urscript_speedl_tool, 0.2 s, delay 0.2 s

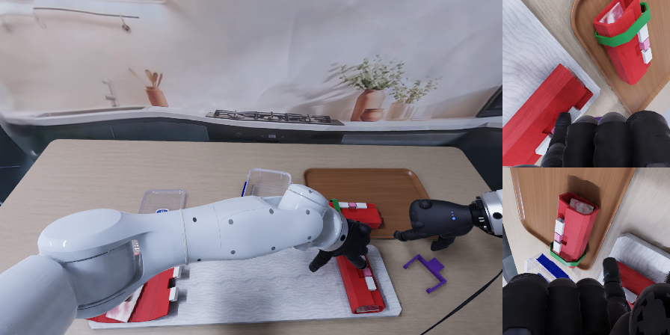R 398 585 339, 9 100 2, 91 -7 -41, 60, tips -16 -120 208, -14 -193 198, -10 -146 111, 0 -145 100, 18 -139 91. L 197 609 313, -14 99 7, 98 13 14, 92, tips -27 86 210, -17 204 208, -2 137 116, 12 137 103, 26 136 94. Camera 698, 0 72 69, 100 0 0

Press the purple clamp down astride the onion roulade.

speedl(in_tool([0.030, 0.079, 0.051, 0.03, -0.32, 0.63]), a=5) # right
rq_move(121) # right
set_thumb([0.000, 0.000, 0.000]) # right
set_index([0.000, 0.000, 0.000]) # right
set_middle([0.000, 0.000, 0.000]) # right
set_ring([0.000, 0.000, 0.000]) # right
set_little([0.000, 0.000, 0.000]) # right
speedl(in_tool([0.000, 0.000, 0.000, 0.00, 0.00, 0.00]), a=5) # left
rq_move(7) # left
set_thumb([0.000, 0.000, 0.000]) # left
set_index([0.000, 0.000, 0.000]) # left
set_middle([0.000, 0.000, 0.000]) # left
set_ring([0.000, 0.000, 0.000]) # left
set_little([0.000, 0.000, 0.000]) # left
